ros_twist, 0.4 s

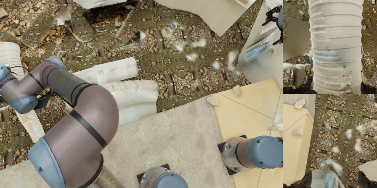R 429 -433 371, -1 11 -99, 100 8 0, 87. L 536 618 92, -3 -1 -100, 3 -100 1, 80. Camera 157 393 1251, 20 -24 -95, -33 -93 16

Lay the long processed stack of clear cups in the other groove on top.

right_twist: {linear: {x: 0.000, y: 0.000, z: 0.000}, angular: {x: 0.00, y: 0.00, z: 0.00}}
right_gripper: {position: 0.088}
left_twist: {linear: {x: -0.020, y: -0.219, z: 0.076}, angular: {x: -0.01, y: -0.02, z: -0.96}}
left_gripper: {position: 0.039}
